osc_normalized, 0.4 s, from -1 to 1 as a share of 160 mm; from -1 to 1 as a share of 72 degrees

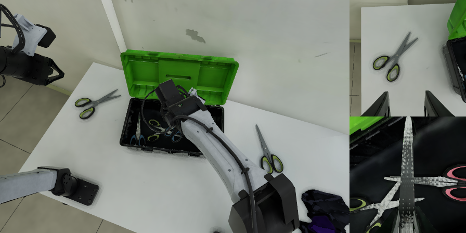R 329 -2 111, 33 5 -94, -24 -96 -14, 15. L 273 354 316, 49 0 -87, -2 -100 -1, 33. Camera 78 -60 718, 40 13 -91, 32 -95 0

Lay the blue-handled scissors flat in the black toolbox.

[-0.024, 0.065, -0.036, 0.006, 0.045, 0.425, 1.00, 0.000, 0.000, 0.000, 0.000, 0.000, 0.000, 0.33]
